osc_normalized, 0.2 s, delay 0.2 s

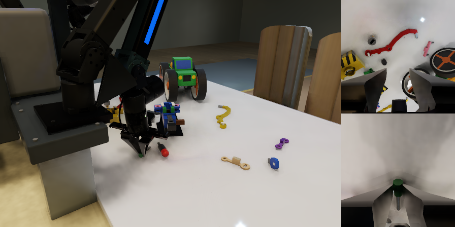R 163 -198 15, 15 10 -98, -48 88 2, 12. L 249 278 224, 42 0 -91, 79 50 37, 37. Camera -146 -737 383, 56 74 -37, 79 -61 0

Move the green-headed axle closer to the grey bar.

[0.033, 0.042, 0.096, 0.010, -0.002, 0.124, 0.99, 0.000, 0.000, 0.000, 0.000, 0.000, 0.000, 0.13]
